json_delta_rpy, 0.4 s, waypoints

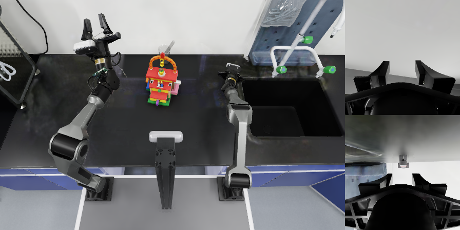R 675 -406 52, 89 -32 -34, 34 94 0, 38. L 456 243 558, 80 18 57, 4 94 -35, 48. Camera -199 -12 1038, 50 -2 -87, -1 -100 2

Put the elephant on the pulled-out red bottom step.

{"right": {"position": {"x": 19.3, "y": -6.4, "z": -31.1}, "rotation": {"roll": -0.1, "pitch": 0.3, "yaw": 0.1}, "grip": 0.44}, "left": {"position": {"x": 4.0, "y": -2.3, "z": -3.5}, "rotation": {"roll": 0.8, "pitch": 0.7, "yaw": -0.3}}}
